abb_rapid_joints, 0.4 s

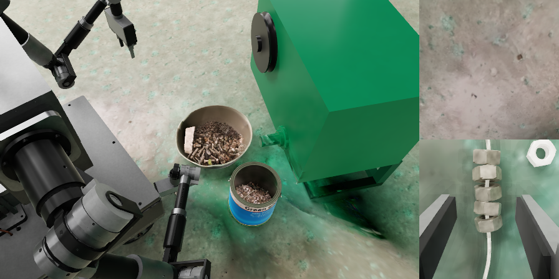R joints 116 -77 -143 -76 36 71 -31, 320 -101 25, 6 24 -97, 96 -26 0, 30. L joints -111 -87 102 -111 -9 130 -17, 471 422 332, 1 0 -100, 0 -100 0, 82. Camera 47 -680 1294, 35 45 -82, 79 -62 0
T_ROB_R: MoveAbsJ [116.5,-77.2,-143.5,-76.3,36.4,71.4,-31.0], vmax, fine, tool0;
T_ROB_R: g_MoveTo 30.2;
T_ROB_L: MoveAbsJ [-111.1,-86.6,102.3,-111.2,-9.4,130.3,-16.6], vmax, fine, tool0;
T_ROB_L: g_MoveTo 82.0;

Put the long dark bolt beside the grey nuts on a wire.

T_ROB_R: MoveAbsJ [132.7,-76.4,-145.9,-84.9,47.5,86.2,-21.6], vmax, fine, tool0;
T_ROB_R: g_MoveTo 30.8;
